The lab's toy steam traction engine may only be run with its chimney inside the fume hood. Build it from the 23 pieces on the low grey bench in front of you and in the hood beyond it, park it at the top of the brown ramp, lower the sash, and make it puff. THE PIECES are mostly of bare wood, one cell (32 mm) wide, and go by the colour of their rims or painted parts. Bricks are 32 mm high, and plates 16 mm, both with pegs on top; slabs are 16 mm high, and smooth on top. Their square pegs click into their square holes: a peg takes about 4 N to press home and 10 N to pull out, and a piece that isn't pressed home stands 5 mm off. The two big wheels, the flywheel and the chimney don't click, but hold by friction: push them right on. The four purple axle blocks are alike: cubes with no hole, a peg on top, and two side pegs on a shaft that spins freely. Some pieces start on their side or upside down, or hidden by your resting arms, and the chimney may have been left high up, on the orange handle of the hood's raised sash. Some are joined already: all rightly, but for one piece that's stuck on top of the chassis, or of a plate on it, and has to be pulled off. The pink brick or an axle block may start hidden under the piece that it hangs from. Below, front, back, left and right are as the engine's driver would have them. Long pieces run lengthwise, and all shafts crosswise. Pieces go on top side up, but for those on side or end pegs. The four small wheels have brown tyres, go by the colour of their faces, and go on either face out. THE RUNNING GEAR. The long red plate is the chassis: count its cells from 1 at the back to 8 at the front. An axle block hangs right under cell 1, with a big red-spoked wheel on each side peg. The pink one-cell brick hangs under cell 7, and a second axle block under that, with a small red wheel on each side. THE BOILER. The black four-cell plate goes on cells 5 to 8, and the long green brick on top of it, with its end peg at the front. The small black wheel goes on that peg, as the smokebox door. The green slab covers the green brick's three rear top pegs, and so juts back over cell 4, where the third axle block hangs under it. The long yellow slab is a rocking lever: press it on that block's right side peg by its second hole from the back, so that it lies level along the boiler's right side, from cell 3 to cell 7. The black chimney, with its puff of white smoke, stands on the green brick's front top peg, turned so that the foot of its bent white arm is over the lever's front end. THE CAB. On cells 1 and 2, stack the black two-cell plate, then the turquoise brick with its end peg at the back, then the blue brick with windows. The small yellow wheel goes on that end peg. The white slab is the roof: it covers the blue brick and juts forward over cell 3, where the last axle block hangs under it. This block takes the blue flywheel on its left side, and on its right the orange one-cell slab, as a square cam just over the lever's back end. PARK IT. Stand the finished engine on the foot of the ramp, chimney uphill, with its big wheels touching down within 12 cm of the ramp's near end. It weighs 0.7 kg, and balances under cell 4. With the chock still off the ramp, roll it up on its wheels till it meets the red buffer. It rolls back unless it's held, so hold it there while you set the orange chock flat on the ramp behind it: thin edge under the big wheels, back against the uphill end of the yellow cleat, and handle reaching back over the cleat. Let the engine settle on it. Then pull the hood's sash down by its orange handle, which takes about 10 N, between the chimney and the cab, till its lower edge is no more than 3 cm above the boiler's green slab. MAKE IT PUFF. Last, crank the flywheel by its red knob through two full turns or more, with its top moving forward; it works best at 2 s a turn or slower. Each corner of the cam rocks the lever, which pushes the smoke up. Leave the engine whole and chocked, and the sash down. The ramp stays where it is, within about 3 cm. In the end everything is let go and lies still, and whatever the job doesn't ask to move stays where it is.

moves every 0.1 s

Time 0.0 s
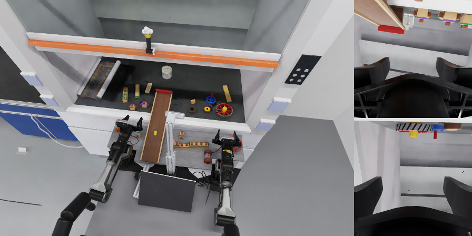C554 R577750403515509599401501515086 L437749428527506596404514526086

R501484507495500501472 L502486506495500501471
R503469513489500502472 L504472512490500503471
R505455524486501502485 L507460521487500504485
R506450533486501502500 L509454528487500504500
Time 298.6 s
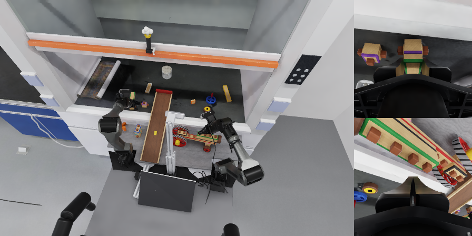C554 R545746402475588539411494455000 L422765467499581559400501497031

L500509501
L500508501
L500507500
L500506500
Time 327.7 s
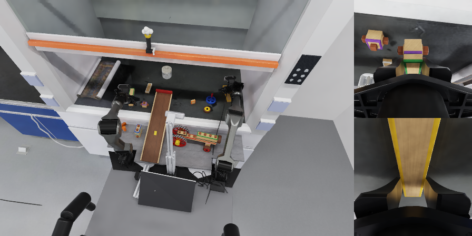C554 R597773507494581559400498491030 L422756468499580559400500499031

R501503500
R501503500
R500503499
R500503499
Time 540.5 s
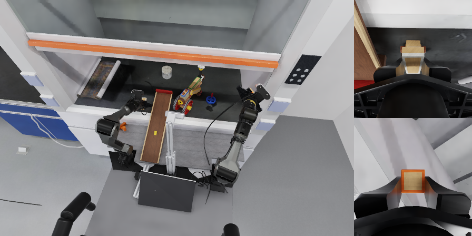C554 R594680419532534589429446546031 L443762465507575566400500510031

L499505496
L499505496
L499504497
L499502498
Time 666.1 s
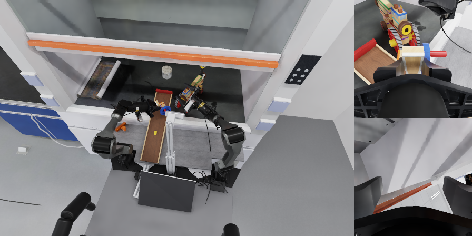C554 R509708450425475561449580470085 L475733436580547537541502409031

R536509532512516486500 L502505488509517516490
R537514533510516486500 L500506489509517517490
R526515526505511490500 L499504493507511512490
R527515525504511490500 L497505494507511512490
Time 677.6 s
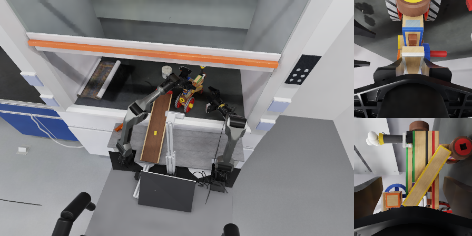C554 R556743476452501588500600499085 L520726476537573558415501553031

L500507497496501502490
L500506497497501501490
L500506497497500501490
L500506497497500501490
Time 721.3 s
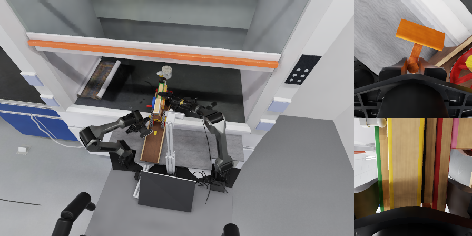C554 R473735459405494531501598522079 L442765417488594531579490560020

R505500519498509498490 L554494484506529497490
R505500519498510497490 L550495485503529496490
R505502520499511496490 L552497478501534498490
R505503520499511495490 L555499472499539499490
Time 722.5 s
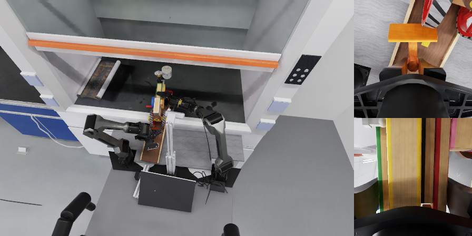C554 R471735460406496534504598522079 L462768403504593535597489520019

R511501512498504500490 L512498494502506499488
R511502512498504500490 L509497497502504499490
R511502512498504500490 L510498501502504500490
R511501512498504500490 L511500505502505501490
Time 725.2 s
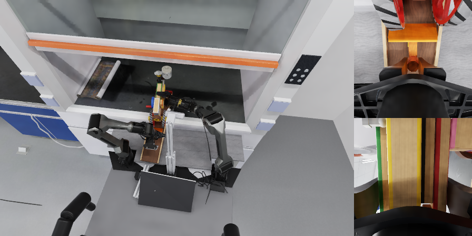C554 R471735460406496535504598522079 L467769405506593536599499488019

R511501512498504501490 L501504507
R512501512498504501490 L501502507
R512501512498504501490 L501501507
R512501512498504501490 L501503507
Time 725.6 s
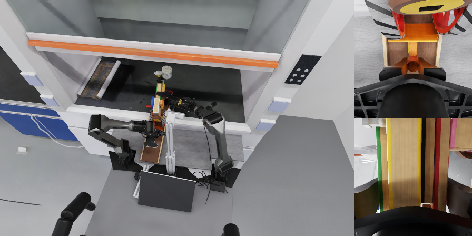C554 R471735460406496535504598522079 L467769408505593536599499488019

R512501512498504501490 L501504506
R512501512498504501490 L502505503
R512501512498504501490 L501505502
R512501512498504501490 L501506499
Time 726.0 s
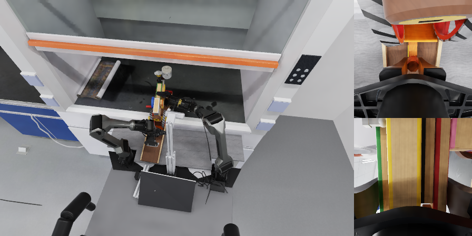C554 R471735460406496535504597522079 L468770410505593536599499488019

R512501512498504501490 L500507497
R512501512498504501490 L499507494
R512501512498504501490 L498507492
R512501512498504501490 L497508491
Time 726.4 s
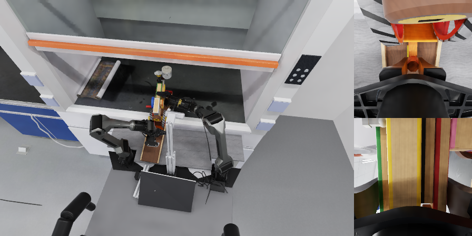C554 R471735460406496535504597522079 L468770410506593536599498489019

R512501512498504501490 L496508490
R512501512498504501490 L496506492
R512501512498504501490 L496505494
R512501512498504501490 L496505494
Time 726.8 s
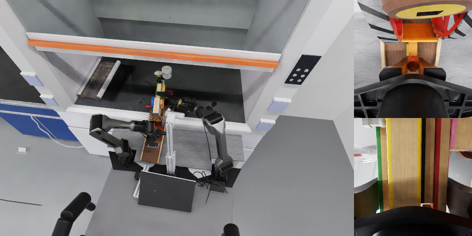C554 R471735460406496535504597522079 L468771409506593537599498488019

R512501512498504501490 L496505494
R511501512498504501490 L496505494
R512501512498504501490 L496505494
R512501512498504501490 L496505494
R512501512498504501490 L496505494
R512501512498504501490 L496504495
R512501512498504501490 L497504496
R512501512498504501490 L498503497
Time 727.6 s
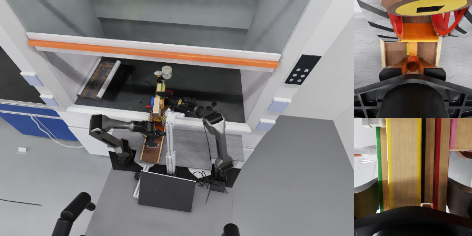C554 R471735460406496535504597522079 L468771409506593537599499487019

R512501512498504501490 L498503497
R512501512498504501490 L498503497
R512501512498504501490 L498503498
R512501512498504501490 L499502498
R512501512498504501490 L498502498
R512501512498504501490 L498502498
R511501512498504501490 L499502498
R512501512498504501490 L499502498
R512501512498504501490 L499502498
R512501512498504501490 L499502498
R512501512498504501490 L499502498
R512501512498504501490 L499502498
R509501508499504501490 L499502498
R507501506500504501490 L499502498
R507501505500503501490 L499502498
R508501504500504501490 L499502498
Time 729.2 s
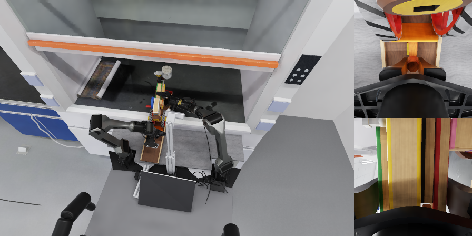C554 R471735460407496536504597522079 L468771409506593536599499487019

R509501502500505501490 L499502498
R510502501500506501490 L499502498
R510502499499505502490 L499502498
R509503498499505502490 L499502498
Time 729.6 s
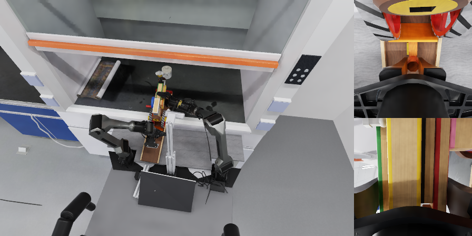C554 R472736460409495541505597522079 L468771409506593536599499487019

R508503496499504501490 L499502498
R506503497 L499502498
R504503496 L499502498
R502503496 L499502498
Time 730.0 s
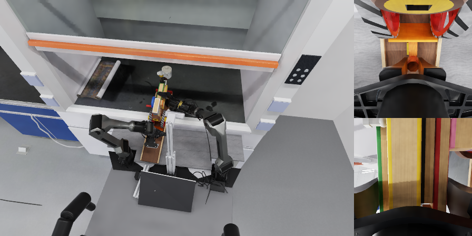C554 R474735460411495544505597522079 L468771409506593536599499487019

R502504496 L499502498
R502504496 L499502498
R502503496 L499502498
R502503496 L499502498
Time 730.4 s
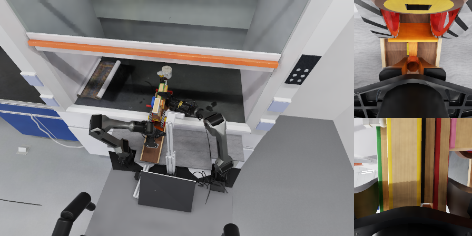C554 R474735460411495545505597522079 L468771409506593536599499487019

R501503496 L499502498
R501503497 L499502498
R501503497 L499502498
R500502498 L499502498
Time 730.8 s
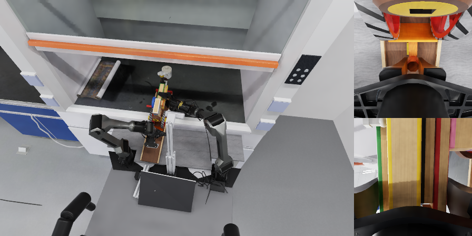C554 R474736460411494544504597522079 L468771409506593536599499487019

R500502499 L499502498
L499502498
L499502498
L499502498
L499502498
L499502498
R500495499501500502490 L499502498
R501489497502501504490 L499502498
R500484496503501505490 L499502498
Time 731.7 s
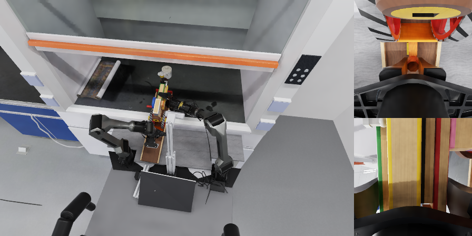C554 R475736459411493544504597522079 L468771409506593536599499487019

R499479495504501506490 L499502498
R498478495504501506490 L499502498
R497477493504501506490 L499502498
R496478492504500506490 L499502498
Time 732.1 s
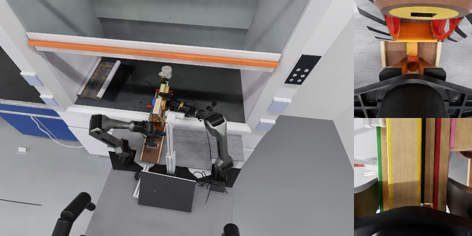C554 R475736459412493547504597522079 L468771409506593536599499487019

R495479491504499506490 L499502498
R494483491503499505490 L499502498
R493487491503498504490 L499502498
R493488491502498503490 L499502498
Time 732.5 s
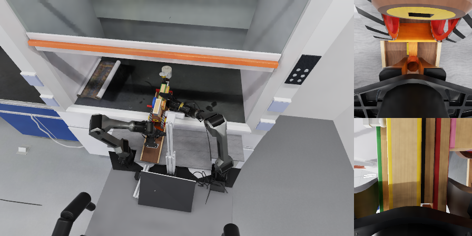C554 R476736459413492548504597522079 L468771409506593536599499487019

R493490491502498503490 L499502498
R492493491501498502490 L499502498
R492495492 L499502498
R493498493501498501490 L499502498
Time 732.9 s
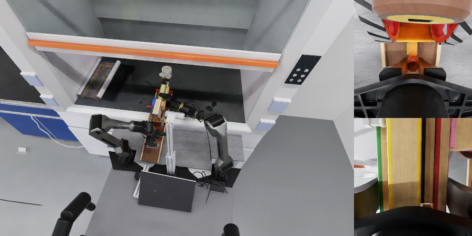C554 R476736458413493548504597522079 L468771409506593536599499487019

R493498493 L499502498
R493498493 L499502498
R493498494 L499502498
R493498494 L499502498
R493498494 L499502498
R493497494 L499502498
R493497495 L499502498
R494497495 L499502499
R495497496 L499502498
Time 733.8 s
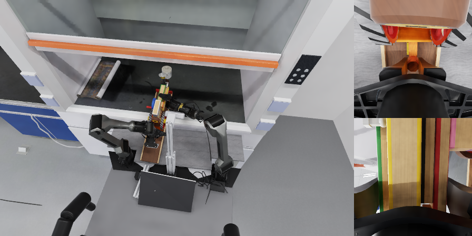C554 R475736458412493548504597522079 L468771409506593536599499487019

R496497497 L499502498
R496497497 L499502499
R496497497 L499502499
R497497497 L499502498
R497497497 L499502498
R497497497 L499502498
R497497498 L499502499
R498498498 L499502499
R499498499 L499502499
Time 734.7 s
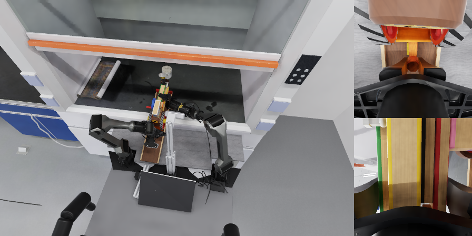C554 R475736458412492548504597523079 L468771409506593536599499487019

R499498499 L499502498
R499498499 L498502498
R499498499 L498502499
R499498499 L499502499
R500498499 L499502498
R500498499 L499502498
L499502499
L499502499
L499502498
R499496497 L499502499
R498493496500498501490 L499502499
R497494495 L499502498
R497495494 L498502498
R496497493500498501490 L499502499
R496499492500497500490 L499502499
R495502492 L499502499
R495504492499497499490 L499502499
R495505492 L499502499
R495506491499497498490 L499502499
R494508491499497498490 L498502500
R495508491499498498490 L498502500
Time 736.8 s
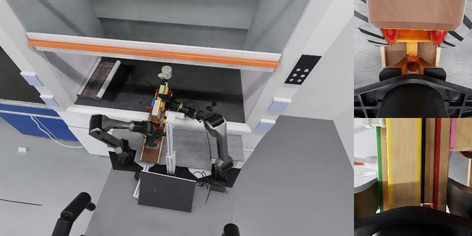C554 R474736457412493547504597523079 L468771408506593536599499486019

R495507491499498498490 L498502500
R495507492498498498490 L498502500
R495508492498498498490 L498502500
R495507492498498498490 L498502500
R495507492499498498490 L498502500
R496507493 L498501500
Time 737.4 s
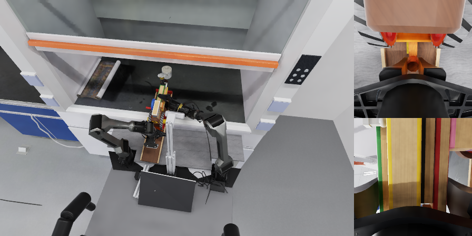C554 R474736457412493546504597522079 L468771408506593536599499486019

R497507494 L499501500
R497506494 L499502500
R497506495
R498506496
R498506496 L499501501
R497506496 L499501501
R497506496 L499501501
R498506496
R498506496
R498506496
R498506497
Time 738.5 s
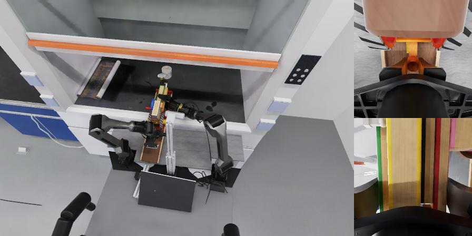C554 R474736456411493546503598522079 L468771408506593536599499486019

R498506497
R497506496
R497505497500499499514 L499501501500498499519
R498506497500499498508 L499501501500498499519
R498506497500499498505 L501499501501500500513
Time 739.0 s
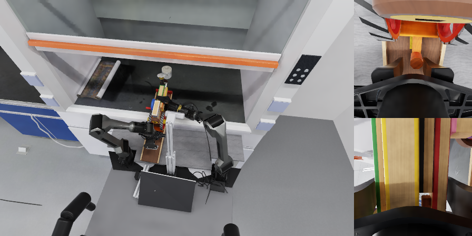C554 R472738453410494543504597522085 L466774406504594533600499490036

R504501506 L506493505503503499500
R504500506 L506492506503503499500
R504500506 L505493506503503499500
R503501506 L503495504502503499500
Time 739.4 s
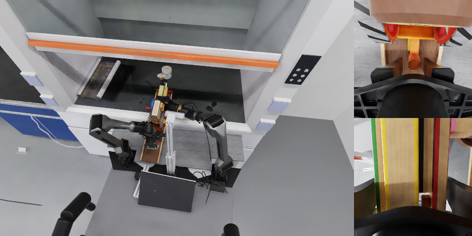C554 R472738453410494543504597522085 L467773407505594534599498489037

R513500500 L500495490501503500500
R522499494 L499493477500502501500
R532499487 L498490467497498498500
R541497486 L497488463494494494500
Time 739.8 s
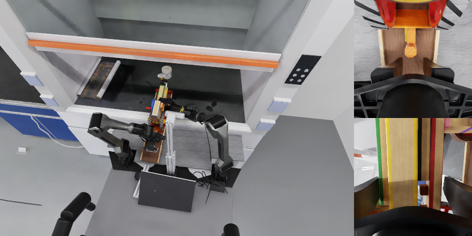C554 R477739449410496542506597522086 L468771400507594534599498486037

R537495490 L496490469494493494500
R538489491 L497491474492491493500
R539481489501503503500 L498491477490490493500
R541471486502503505500 L499490478489489492500
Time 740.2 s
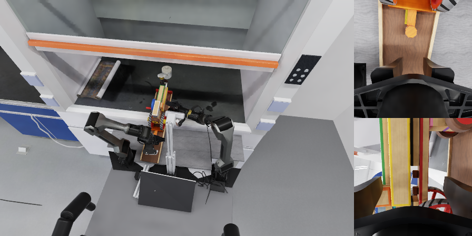C554 R489741444410500544511597521086 L468767393511595528599489495037

R536460495504507506500 L500490478488490491500
R531452505504511506500 L501489478488490491500
R528449513505515505500 L502489478487490491500
R529450515503517506500 L502488478487490491500
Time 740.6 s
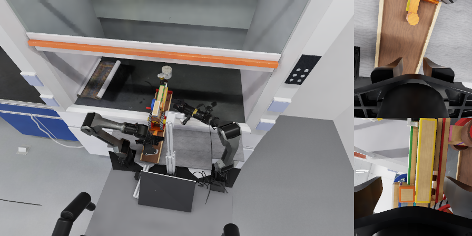C554 R497729442414497551513595527086 L468764388518597519598480507037

R532451515502518507500 L502488477486490491500
R533451514501518508500 L503487477486490491500
R526464513500513507500 L503490482489493494500
R526465510499513508500 L503489483489493494500
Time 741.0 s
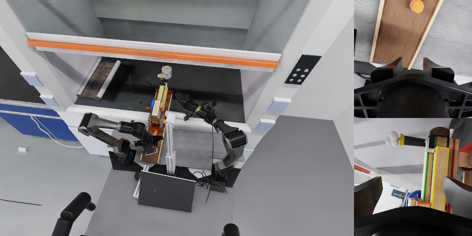C554 R504718444422494562516594529086 L468761383523597511595475518037

R528460508499514508500 L503488482488492493500
R531453506500516508500 L504485480486490491500
R524463506500512508500 L504489484489493493500
R523462502499511507500 L506488488490492493500
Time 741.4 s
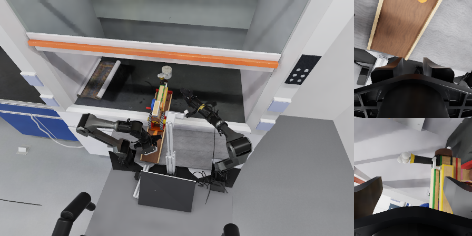C554 R511709444432492572518594528086 L468758380528596504592472527037

R523459498499512506500 L508487490489490493500
R526453495499513505500 L509485491488487492500
R519463498500510506500 L508488491490490493500
R520466495499509506484 L509487493491490493500
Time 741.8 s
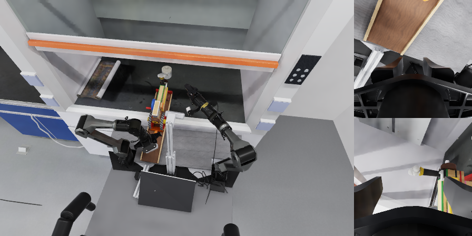C554 R517699442441491580521594526082 L469755379532595501587470539037

R522465491498510504484 L511486495490488492500
R526460486498512503493 L512483497489486491500
R519469491498508503500 L511487495491490492500
R520473490498508503500 L512486496491490492500
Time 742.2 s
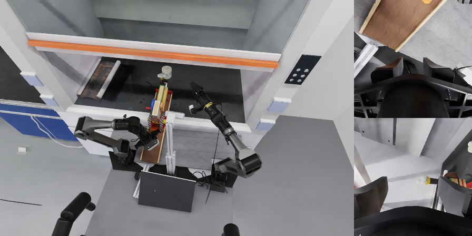C554 R524689437450492586523595522071 L470752380536593501581469550037

R522474487497509503500 L513484498491488491500
R528470482497511503500 L515481499490486489500
R521476489498508503500 L513484497491490491500
R522480489497507503500 L514483497491490490500
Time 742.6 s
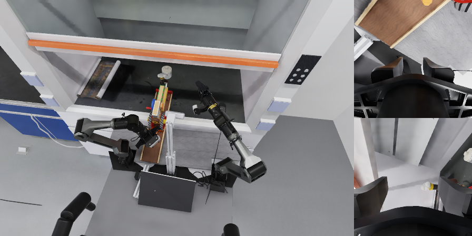C554 R531682431458493591524595519071 L471750382540592500573468561037

R525480486496507503500 L515481498491489489500
R530478482495509503500 L516479500490486488500
R520482488497506503500 L515483498492490489500
R520478494497507504500 L515481499491489488500
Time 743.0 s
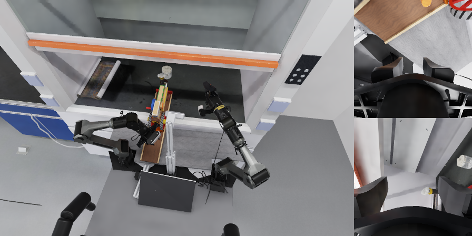C554 R540678424466497594524596512071 L472747384544590501563469571037

R523472498497509505500 L516478501491488487500
R527468498496511506500 L517476502490486486500
R529465498496512507500 L517475503491486486500
R530464500495512508500 L517474503491486486500
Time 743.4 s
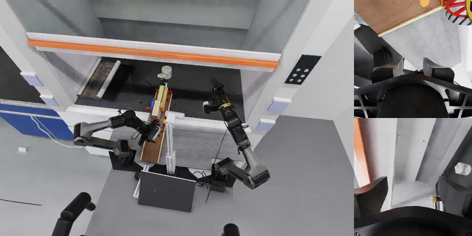C554 R548668421476499597519598506071 L474743386549587502551469581037

R531464502495513508500 L517473504490486485500
R521474505497510505500 L516478501492490487500
R520479507495510505500 L516477502493490486500
R522478507493511506500 L516474503492489485500
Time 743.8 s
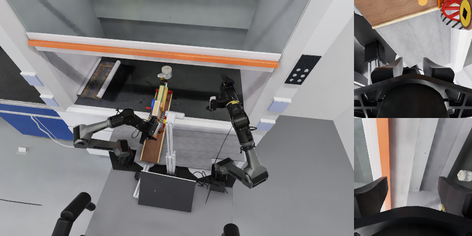C554 R557658416485501599512599500071 L475739389553585504539471587037

R527473504493513507500 L516471505492487484500
R527472499492513508500 L516468507491485482500
R528474497490513509500 L516466509491483481500
R521482501491511507500 L516469507492486483500
